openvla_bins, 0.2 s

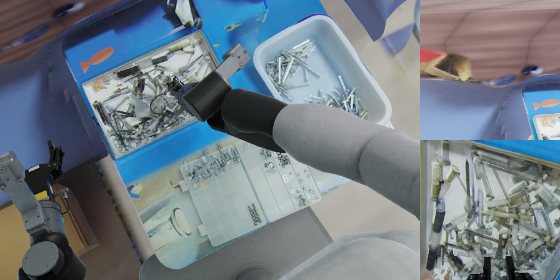R -70 -94 1229, -28 -6 96, 59 77 22, 16. L -332 31 1045, -34 -64 69, 91 -40 8, 70. Camera 1228, 0 -18 -98

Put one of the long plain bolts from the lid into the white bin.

137 140 113 128 131 108 22 128 128 128 128 128 128 255
